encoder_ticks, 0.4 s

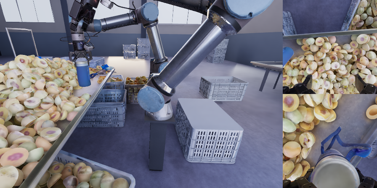R joints -249 -70 84 -104 -90 -110, 538 42 613, 0 0 -100, -75 -66 0, 83. L joints 73 -126 111 -102 -82 -15, 371 365 831, 48 -1 -88, 0 100 -1, 88. Camera 62 991 804, 5 -92 -38, -100 -6 1
-785,1250,3001,868,1019,799,83,2876,610,3312,886,1110,1879,88

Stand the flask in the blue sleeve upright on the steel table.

-791,1276,3012,833,1019,798,43,2876,610,3312,886,1110,1879,88
